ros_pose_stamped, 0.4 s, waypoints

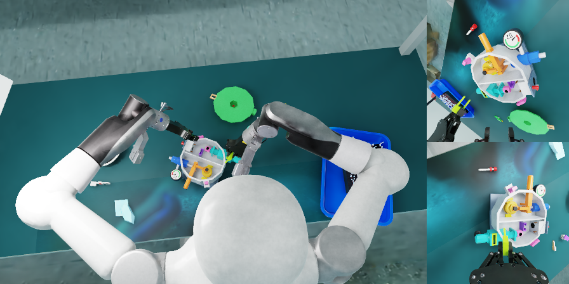R 366 -30 196, -5 41 -91, 40 85 36, 8. L 439 101 226, -3 -60 -80, 75 51 -42, 34. Camera 8 51 1260, 36 -2 -93, -9 -100 -1
right_pose: {position: {x: 0.3660, y: -0.0297, z: 0.1963}, orientation: {x: -0.194, y: -0.958, z: -0.199, w: 0.066}}
right_gripper: {position: 0.0085}
left_pose: {position: {x: 0.4388, y: 0.1014, z: 0.2258}, orientation: {x: 0.397, y: 0.861, z: -0.297, w: 0.117}}
left_gripper: {position: 0.0340}

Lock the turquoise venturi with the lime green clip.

right_pose: {position: {x: 0.3972, y: -0.0330, z: 0.1866}, orientation: {x: -0.227, y: -0.974, z: -0.014, w: 0.003}}
right_gripper: {position: 0.0000}
left_pose: {position: {x: 0.5115, y: 0.1486, z: 0.2205}, orientation: {x: 0.203, y: 0.928, z: -0.269, w: 0.155}}
left_gripper: {position: 0.0351}
